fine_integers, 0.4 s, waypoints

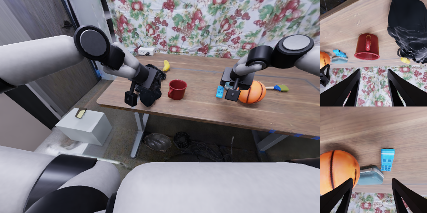R 495 -270 106, 38 -30 -87, 48 87 -9, 59. L 449 84 154, 52 -44 -73, 61 79 -4, 42. Base. Camera 64 61 416, 70 0 -72, 0 -100 0
49508,-27048,10583,6354,25839,-2893,5928,44871,8388,15425,7600,22959,-3540,4172,0,0,0

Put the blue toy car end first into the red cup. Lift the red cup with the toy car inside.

50979,-28057,6406,6520,26056,-3059,5986,46782,5963,11057,9366,23008,-3700,4220,-1,-3,0
